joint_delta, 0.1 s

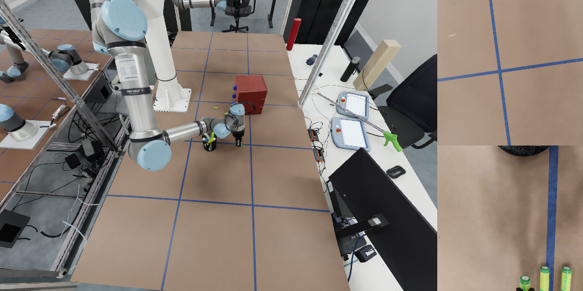R joints 47 -79 93 -66 115 -125, 514 -434 39, 12 -1 -99, 2 100 0, 9. L joints -87 -85 -109 -90 -133 -3, 479 746 289, 12 2 -99, -17 -99 -4, 88. Camera 431 -1133 1009, -4 58 -82, 100 6 0

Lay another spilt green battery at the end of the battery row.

R491505477522494508491
